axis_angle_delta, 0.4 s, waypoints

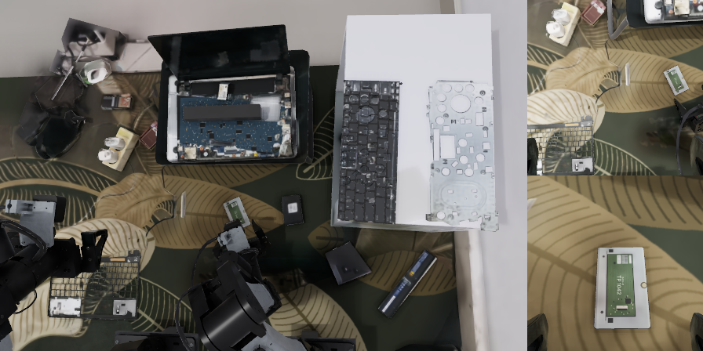R 286 2 66, 70 31 -64, 40 -92 0, 91. L 279 225 444, 43 -1 -90, -3 -100 -1, 98. Camera 282 -194 1091, 15 12 -98, 0 -99 -12

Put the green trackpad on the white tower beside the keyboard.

right position: 4.5 1.5 -5.8; rotation: -0.74 -0.60 -0.30 0.3; gripper: 7.9
left position: 0.0 0.0 0.0
